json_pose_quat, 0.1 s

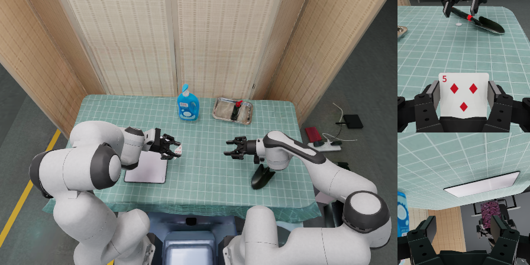R 471 -178 152, 16 90 -41, -96 24 16, 63. L 446 78 158, 5 -87 -49, -100 -5 -2, 52. Camera -86 -21 1189, 53 0 -85, 3 -100 2
{"right": {"position": [0.471, -0.178, 0.152], "rotation": [0.385, -0.481, 0.686, 0.386], "gripper": 0.063}, "left": {"position": [0.446, 0.078, 0.158], "rotation": [0.344, 0.622, -0.597, 0.372], "gripper": 0.052}}

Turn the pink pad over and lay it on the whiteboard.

{"right": {"position": [0.471, -0.225, 0.139], "rotation": [0.303, -0.463, 0.770, 0.318]}, "left": {"position": [0.430, 0.109, 0.139], "rotation": [0.273, 0.666, -0.634, 0.284], "gripper": 0.012}}
